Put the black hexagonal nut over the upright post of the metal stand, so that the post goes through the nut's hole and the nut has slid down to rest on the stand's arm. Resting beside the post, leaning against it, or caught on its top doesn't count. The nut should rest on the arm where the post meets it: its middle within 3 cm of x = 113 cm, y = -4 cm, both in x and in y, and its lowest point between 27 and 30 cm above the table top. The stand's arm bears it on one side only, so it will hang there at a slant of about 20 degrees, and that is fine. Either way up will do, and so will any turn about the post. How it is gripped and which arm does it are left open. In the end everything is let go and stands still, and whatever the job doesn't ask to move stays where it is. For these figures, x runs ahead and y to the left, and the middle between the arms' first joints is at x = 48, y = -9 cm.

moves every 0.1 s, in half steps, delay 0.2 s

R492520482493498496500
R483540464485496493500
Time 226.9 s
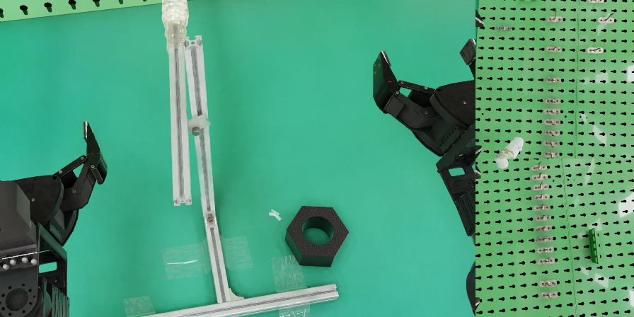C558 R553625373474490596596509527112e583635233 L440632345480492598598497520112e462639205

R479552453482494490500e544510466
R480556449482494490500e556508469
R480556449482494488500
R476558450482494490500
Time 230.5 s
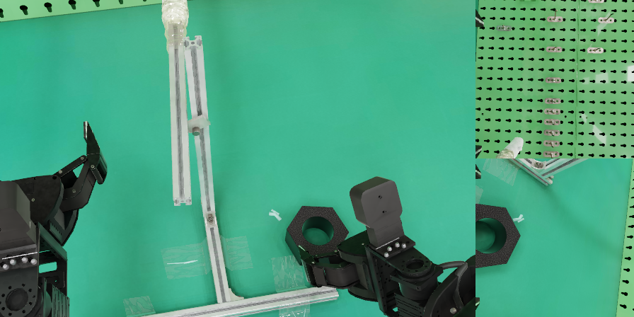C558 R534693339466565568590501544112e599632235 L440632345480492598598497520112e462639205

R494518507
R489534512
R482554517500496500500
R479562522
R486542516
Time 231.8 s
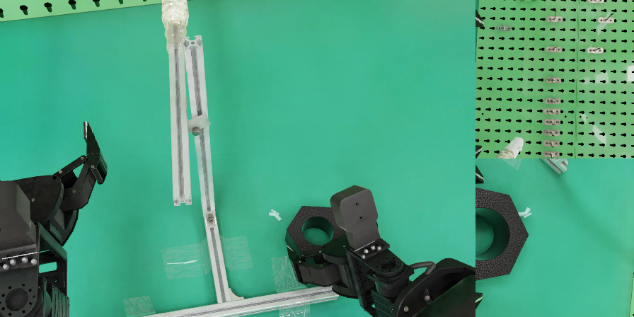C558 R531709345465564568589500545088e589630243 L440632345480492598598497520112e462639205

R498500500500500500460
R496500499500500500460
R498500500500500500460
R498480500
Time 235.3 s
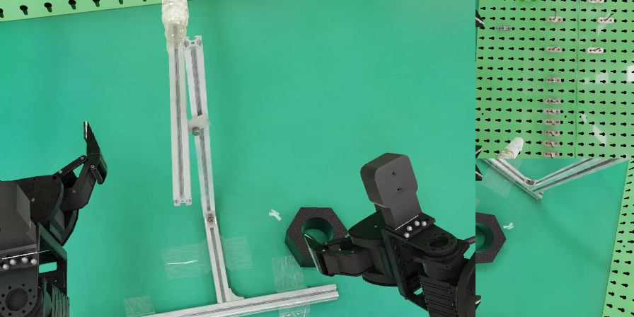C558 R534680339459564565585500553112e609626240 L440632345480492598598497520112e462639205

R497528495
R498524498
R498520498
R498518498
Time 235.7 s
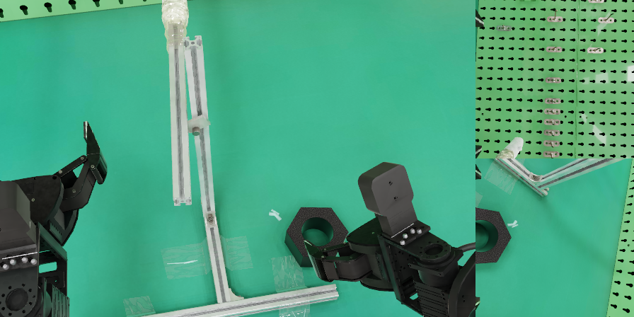C558 R534686338460564565585500553112e608627240 L440632345480492598598497520112e462639205

R497516497
R497518497
R497514497
R498508498
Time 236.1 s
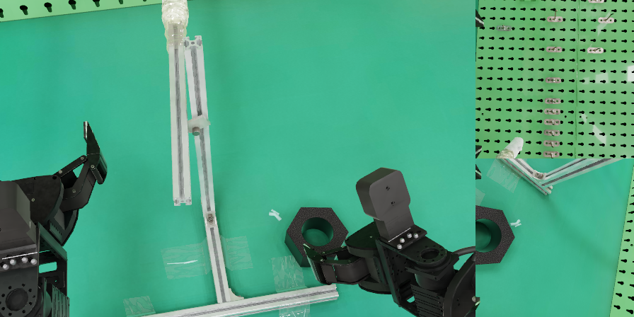C558 R534689339460564565585500553112e607627240 L440632345480492598598497520112e462639205

hold
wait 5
R495518503502502500500
R491536506502504500500
R488552508498506500500
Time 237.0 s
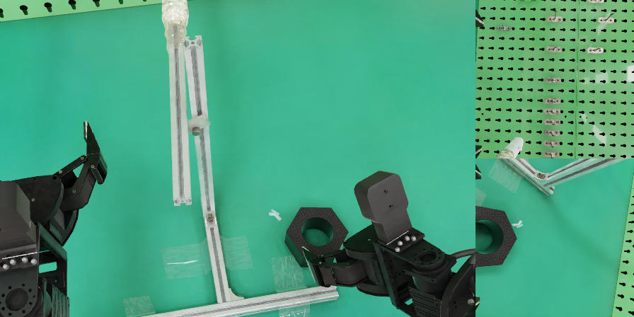C558 R533691339460564566585500552112e605628240 L440632345480492598598497520112e462639205

R487550514
R488540516500504500500
R494522511
R494518507
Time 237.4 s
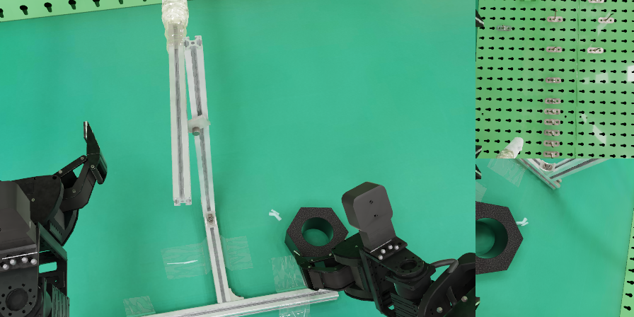C558 R531701341462564567587500550112e599629240 L440632345480492598598497520112e462639205

R494516511
R494518509
R494514509
R496512509
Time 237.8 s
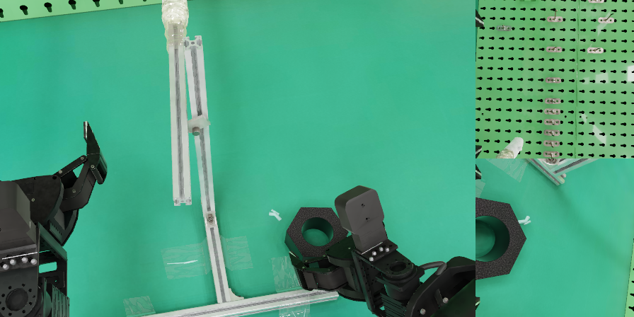C558 R530705342462564567587500549112e595630242 L440632345480492598598497520112e462639205

R496512507
R496510507e492492517
R496510507e492490517
R502504511
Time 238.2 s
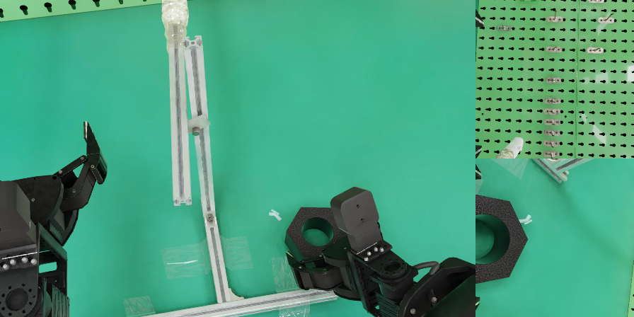C558 R529708343462564566587501549112e592629243 L440632345480492598598497520112e462639205

R505500507500500500460
R498498502500500500460
R500498502502500500460
R502498502502500500460
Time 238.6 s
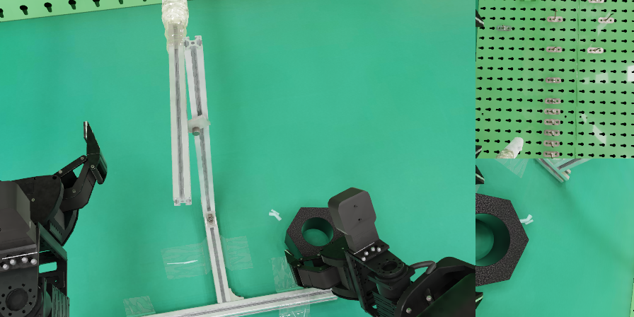C558 R529709344462564566587500549087e592628245 L440632345480492598598497520112e462639205

R502500502500500500460
R502500502500500500460
R502498502500500500460
hold
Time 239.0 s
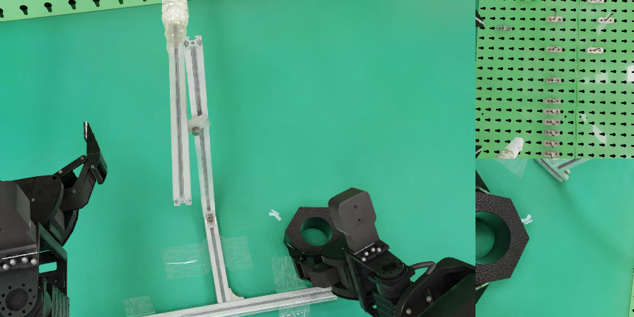C558 R529709344462564567587500549085e592628245 L440632345480492598598497520112e462639205

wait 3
R500490500
R500482500
R502474502
R504470501
R504480501
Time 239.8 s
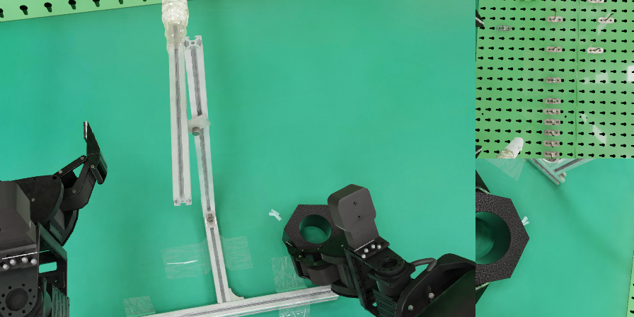C558 R529706344461564566587501550085e593628245 L440632345480492598598497520112e462639205

R504494501
R504502499
R504502501
R504502501
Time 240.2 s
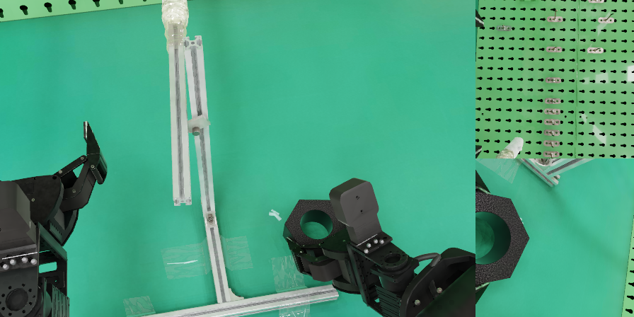C558 R529703344462564567587500550085e596628245 L440632345480492598598497520112e462639205

R504502501
hold
R502482500
R502462500
R498430502
R498412502
R497392503502494500490
R497384503502494500490
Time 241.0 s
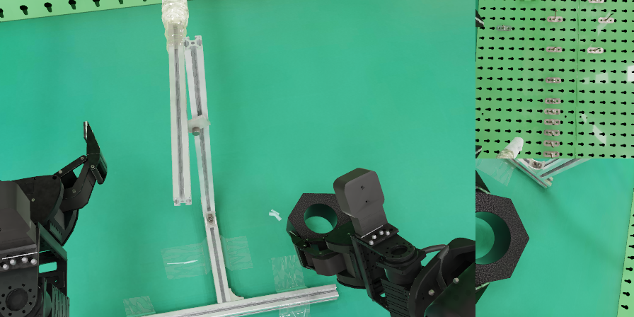C558 R529692343462565566587500549085e601626245 L440632345480492598598497520112e462639205

R498376508504494501490
R494376507502494500490
R496376507502494500490
R492372510503494503490
